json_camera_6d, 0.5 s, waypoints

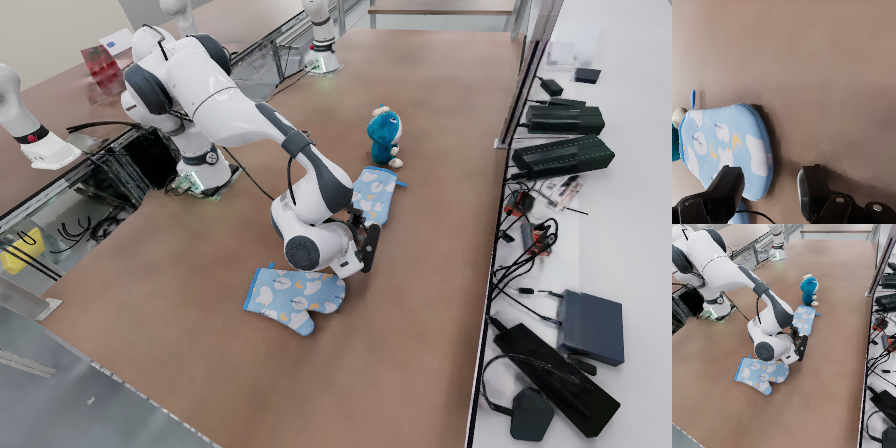R 70 21 892, 37 -9 93, -20 96 18, 43. Camera 730, -11 -65 -75
{"arm": {"position": [0.070, 0.021, 0.892], "rotation": [0.909, 0.246, -0.336, -0.196, 0.965, 0.176], "gripper": 0.043}}

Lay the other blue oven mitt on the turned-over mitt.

{"arm": {"position": [-0.028, 0.128, 0.746], "rotation": [0.775, 0.446, -0.447, -0.588, 0.767, -0.255], "gripper": 0.050}}
